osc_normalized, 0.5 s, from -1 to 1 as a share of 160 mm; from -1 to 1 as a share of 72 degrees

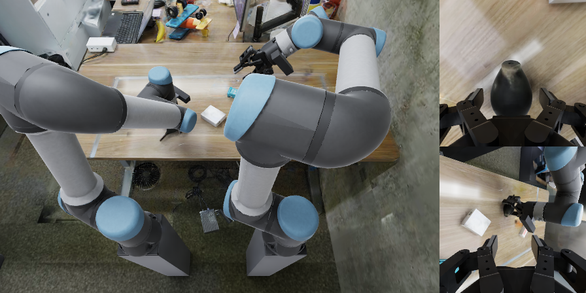R 477 -110 290, -7 77 -64, -6 64 77, 48. L 450 172 23, -1 0 -100, -65 -76 0, 78. Camera -198 -48 918, 52 2 -86, 0 -100 -2

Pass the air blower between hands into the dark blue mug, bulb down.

[0.000, 0.000, 0.000, 0.000, 0.000, 0.000, -0.12, 0.000, 0.000, 0.002, 0.000, 0.000, 0.003, 0.17]
